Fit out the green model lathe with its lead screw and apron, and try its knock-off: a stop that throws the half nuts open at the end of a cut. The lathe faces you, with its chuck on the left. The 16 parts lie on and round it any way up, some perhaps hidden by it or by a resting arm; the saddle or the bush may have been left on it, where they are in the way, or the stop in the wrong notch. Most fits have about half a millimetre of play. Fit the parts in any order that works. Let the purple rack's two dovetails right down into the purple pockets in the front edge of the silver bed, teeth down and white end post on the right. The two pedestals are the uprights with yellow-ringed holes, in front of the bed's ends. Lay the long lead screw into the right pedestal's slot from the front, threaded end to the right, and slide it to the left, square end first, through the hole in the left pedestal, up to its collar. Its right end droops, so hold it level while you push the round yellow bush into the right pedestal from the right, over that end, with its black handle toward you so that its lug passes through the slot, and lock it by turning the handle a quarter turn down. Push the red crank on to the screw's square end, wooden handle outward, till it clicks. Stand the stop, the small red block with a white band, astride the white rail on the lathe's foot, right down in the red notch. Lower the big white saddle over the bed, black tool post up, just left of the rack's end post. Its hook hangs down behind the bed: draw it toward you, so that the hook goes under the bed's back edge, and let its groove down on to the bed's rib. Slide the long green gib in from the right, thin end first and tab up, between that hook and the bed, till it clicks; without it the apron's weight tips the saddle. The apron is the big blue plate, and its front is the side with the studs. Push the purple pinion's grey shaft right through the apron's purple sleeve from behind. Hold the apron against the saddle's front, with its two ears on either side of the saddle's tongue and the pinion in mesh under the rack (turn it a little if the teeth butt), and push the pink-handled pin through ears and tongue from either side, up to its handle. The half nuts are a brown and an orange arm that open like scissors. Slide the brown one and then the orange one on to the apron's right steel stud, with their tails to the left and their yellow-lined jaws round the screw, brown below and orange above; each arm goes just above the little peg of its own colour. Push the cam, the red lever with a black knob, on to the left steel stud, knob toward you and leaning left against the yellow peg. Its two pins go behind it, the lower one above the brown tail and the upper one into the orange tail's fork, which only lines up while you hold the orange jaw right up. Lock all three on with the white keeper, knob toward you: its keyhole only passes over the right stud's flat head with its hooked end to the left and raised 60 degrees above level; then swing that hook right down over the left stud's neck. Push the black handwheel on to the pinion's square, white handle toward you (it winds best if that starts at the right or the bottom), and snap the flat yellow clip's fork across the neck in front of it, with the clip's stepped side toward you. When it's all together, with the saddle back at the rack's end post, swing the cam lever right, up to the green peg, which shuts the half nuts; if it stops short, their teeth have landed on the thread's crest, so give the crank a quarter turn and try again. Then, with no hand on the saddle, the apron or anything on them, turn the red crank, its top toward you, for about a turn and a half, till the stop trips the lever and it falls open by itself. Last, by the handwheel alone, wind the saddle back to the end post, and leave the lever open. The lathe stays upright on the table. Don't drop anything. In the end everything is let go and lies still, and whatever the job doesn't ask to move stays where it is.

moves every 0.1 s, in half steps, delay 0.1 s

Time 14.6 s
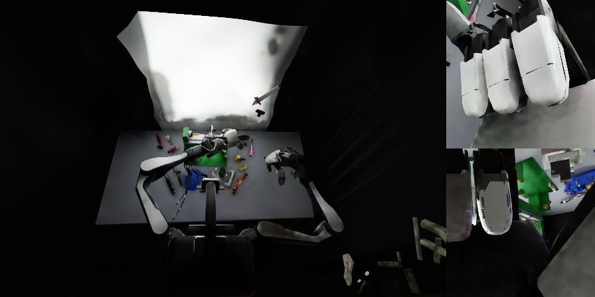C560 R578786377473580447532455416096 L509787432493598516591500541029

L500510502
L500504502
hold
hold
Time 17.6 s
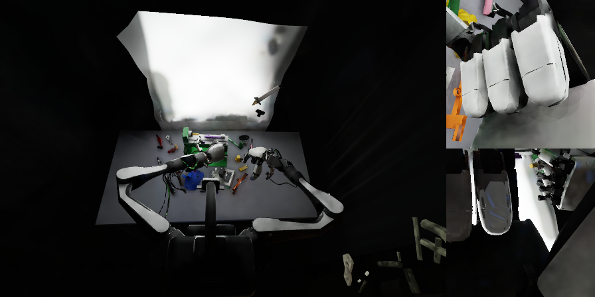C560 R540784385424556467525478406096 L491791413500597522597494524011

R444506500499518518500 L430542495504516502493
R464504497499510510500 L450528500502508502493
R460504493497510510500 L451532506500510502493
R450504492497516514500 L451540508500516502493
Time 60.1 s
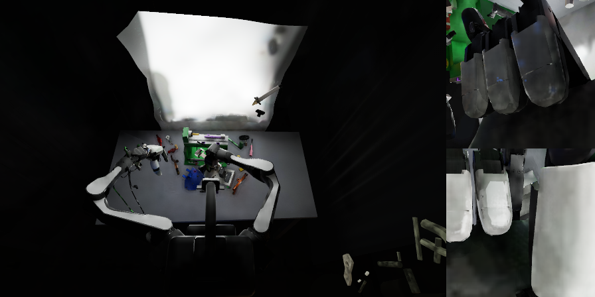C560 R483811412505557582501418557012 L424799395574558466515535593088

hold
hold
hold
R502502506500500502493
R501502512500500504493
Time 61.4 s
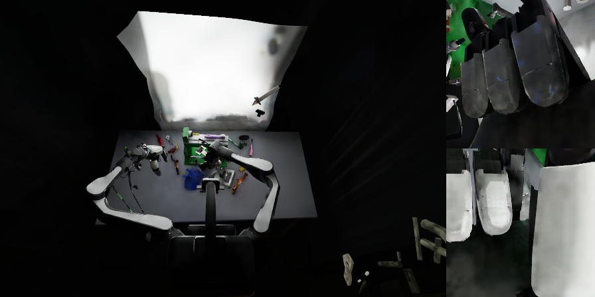C560 R482811416502558582506418558012 L423799395574558466515535593088

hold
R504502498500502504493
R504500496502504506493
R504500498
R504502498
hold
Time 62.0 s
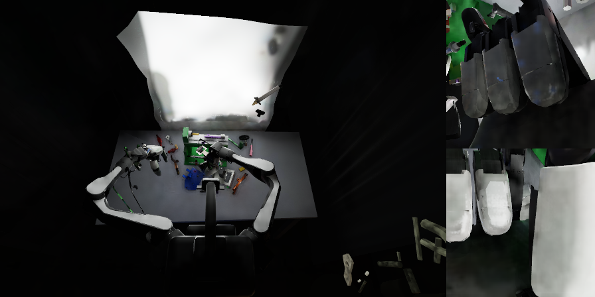C560 R482811416502557582509418557012 L423799395574558466515535593088

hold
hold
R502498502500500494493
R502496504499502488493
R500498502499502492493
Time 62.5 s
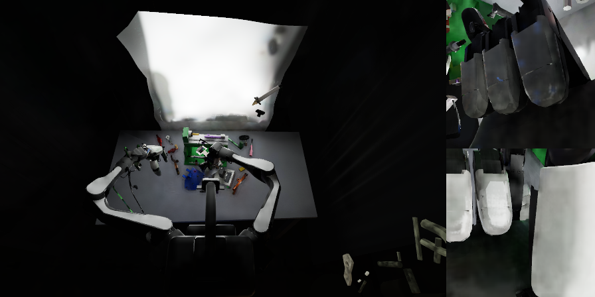C560 R484811416505558581506418558012 L423799395574558466515535593088

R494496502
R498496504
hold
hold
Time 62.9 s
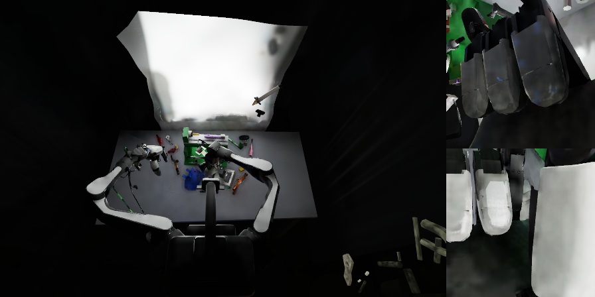C560 R483811416505558581506418558012 L423799395574558466515535593088

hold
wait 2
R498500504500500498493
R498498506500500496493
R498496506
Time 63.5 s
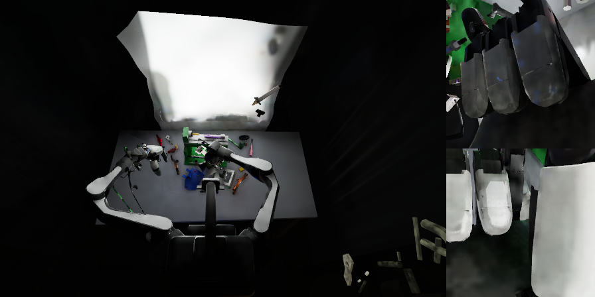C560 R482810417506558582505418557012 L423799395574558466515535593088

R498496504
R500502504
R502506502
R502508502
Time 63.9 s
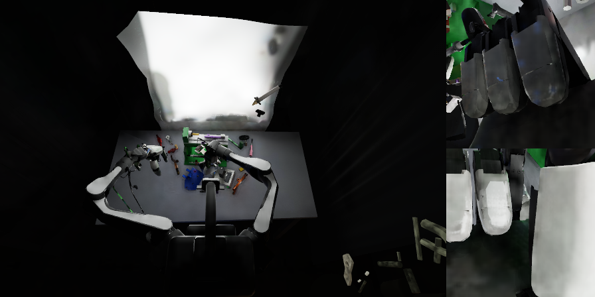C560 R482810418506557582505418557012 L423799395574558466515535593088

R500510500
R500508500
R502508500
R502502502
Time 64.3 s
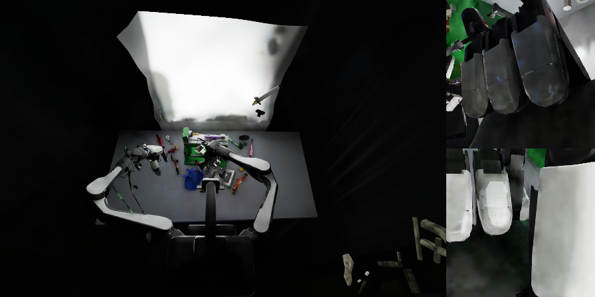C560 R482811418506557582505418557012 L423799395574558466515535593088

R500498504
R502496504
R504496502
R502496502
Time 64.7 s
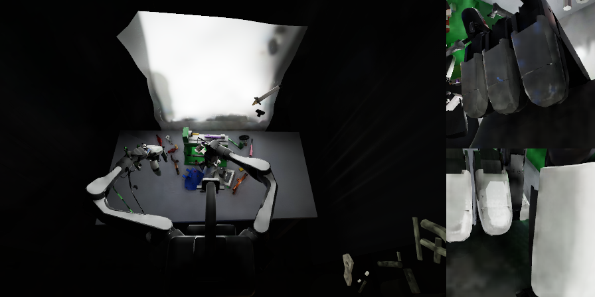C560 R482811419506557582505418557012 L423799395574558466515535593088

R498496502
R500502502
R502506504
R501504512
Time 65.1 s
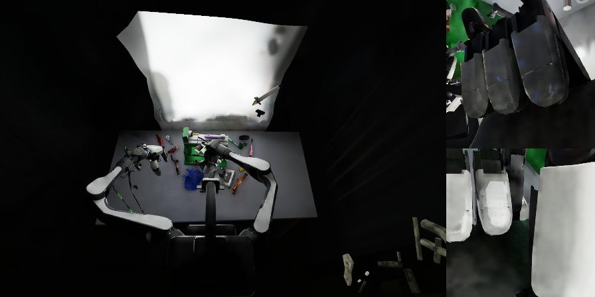C560 R482810419506557582505418557012 L423799395574558466515535593088

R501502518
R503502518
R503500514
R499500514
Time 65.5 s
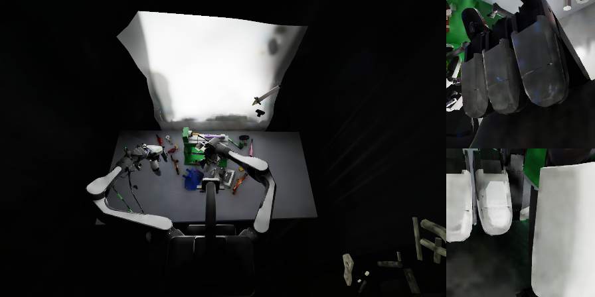C560 R483810422506557582504418557012 L423799395574558466515535593088

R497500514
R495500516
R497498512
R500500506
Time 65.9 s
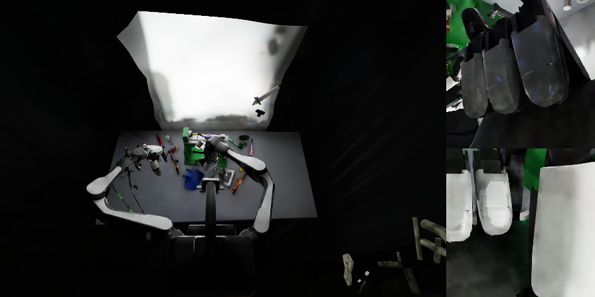C560 R482810425506557582504418557012 L423799395574558466515535593088

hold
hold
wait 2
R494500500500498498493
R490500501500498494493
